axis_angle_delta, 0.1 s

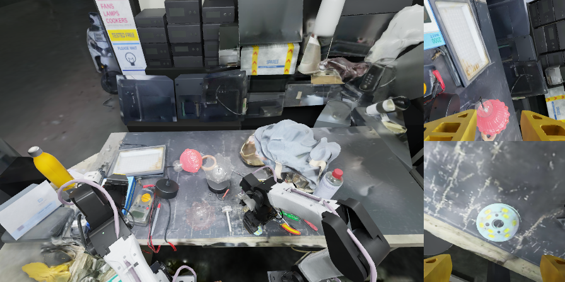R 192 -117 63, -2 0 -100, 50 -87 -1, 61. L 250 358 295, 89 22 -41, 46 -30 84, 31. Camera -114 49 842, 70 0 -71, -3 -100 -3

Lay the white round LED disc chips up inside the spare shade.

right position: 0.1 0.1 -1.0; rotation: -0.45 0.25 0.86 0.3; gripper: 6.2
left position: 0.0 0.0 0.0; rotation: 0.14 0.21 -0.97 0.1; gripper: 3.0
